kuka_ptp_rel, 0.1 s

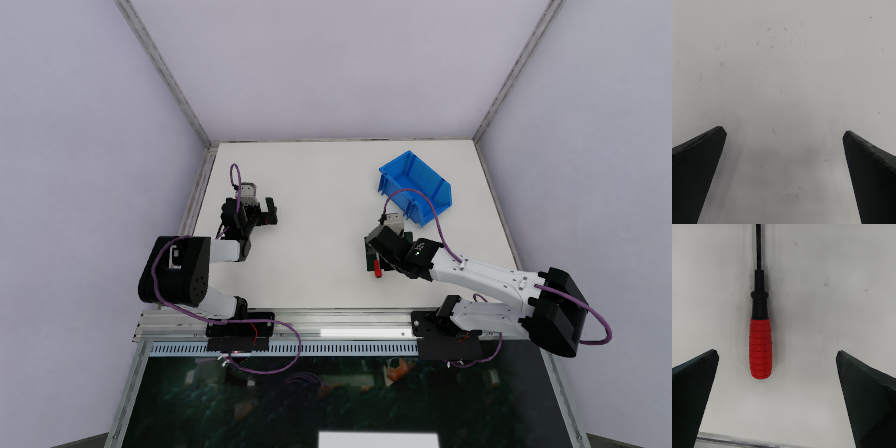R joints 54 68 40 -36 23 42, 182 -133 67, 56 10 -82, 12 -99 -4, 87. L joints -2 89 23 46 4 -1, 383 278 53, 93 -9 -35, -8 -100 5, 87. Camera -121 5 844, 48 1 -88, 0 -100 -2

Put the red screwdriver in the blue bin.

R: PTP_REL {A1 0.42, A2 1.01, A3 0.40, A4 -0.06, A5 -0.07, A6 0.18}
